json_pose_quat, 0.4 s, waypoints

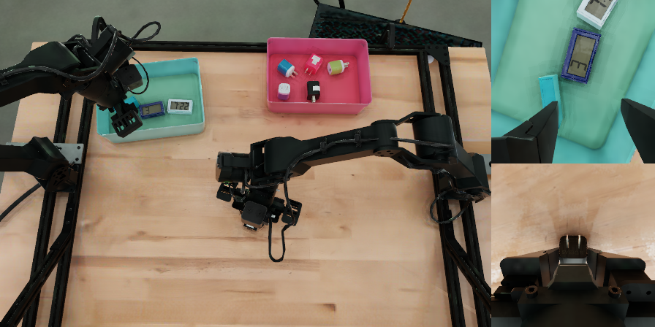R -88 10 17, -46 16 -87, -33 -95 0, 32. L 156 302 94, 17 -17 -97, -85 -52 -6, 44. Camera -224 27 899, 29 0 -96, 2 -100 0
{"right": {"position": [-0.088, 0.010, 0.017], "rotation": [0.042, -0.954, 0.160, 0.250], "gripper": 0.032}, "left": {"position": [0.156, 0.302, 0.094], "rotation": [0.032, 0.865, -0.488, 0.115], "gripper": 0.044}}

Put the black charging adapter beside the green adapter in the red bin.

{"right": {"position": [-0.084, 0.008, 0.056], "rotation": [0.040, -0.954, 0.168, 0.246], "gripper": 0.000}, "left": {"position": [0.085, 0.234, 0.140], "rotation": [0.226, 0.742, -0.577, 0.257], "gripper": 0.080}}
